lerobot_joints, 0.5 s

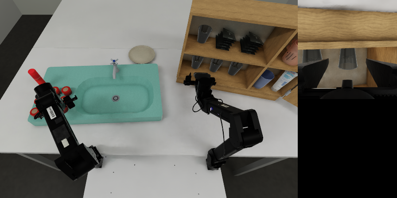R joints 12 89 44 32 16 3, 456 -245 101, 98 -6 -21, 6 100 1, 81. L joints 39 64 63 -59 0 0, 212 461 117, 40 30 -87, -60 80 -1, 47. Camera -193 29 837, 54 1 -84, 1 -100 0
{"right_j1.pos": 11.7, "right_j2.pos": 89.4, "right_j3.pos": 43.9, "right_j4.pos": 32.3, "right_j5.pos": 16.4, "right_j6.pos": 3.5, "right_grip.pos": 92, "left_j1.pos": 38.6, "left_j2.pos": 64.3, "left_j3.pos": 63.0, "left_j4.pos": -59.2, "left_j5.pos": -0.3, "left_j6.pos": -0.1, "left_grip.pos": 53}

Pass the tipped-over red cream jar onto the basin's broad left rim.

{"right_j1.pos": 11.2, "right_j2.pos": 90.6, "right_j3.pos": 44.6, "right_j4.pos": 31.9, "right_j5.pos": 15.1, "right_j6.pos": 3.0, "right_grip.pos": 93, "left_j1.pos": 40.4, "left_j2.pos": 66.9, "left_j3.pos": 56.3, "left_j4.pos": -50.1, "left_j5.pos": -2.8, "left_j6.pos": -3.8, "left_grip.pos": 39}
